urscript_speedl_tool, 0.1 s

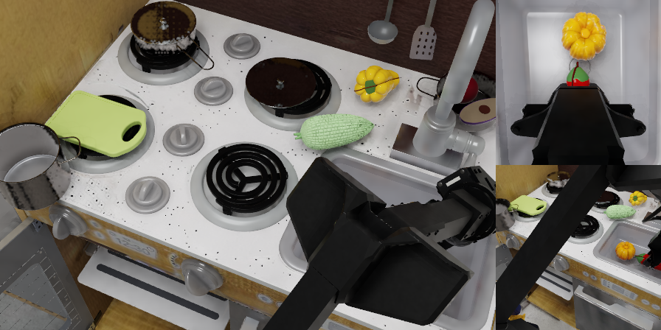R 191 637 352, -25 95 20, 43 -8 90, 26. Camera 672, 0 80 60, 100 0 0

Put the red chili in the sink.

speedl(in_tool([-0.009, -0.003, 0.021, 0.00, 0.00, 0.00]), a=5)
rq_move(255)
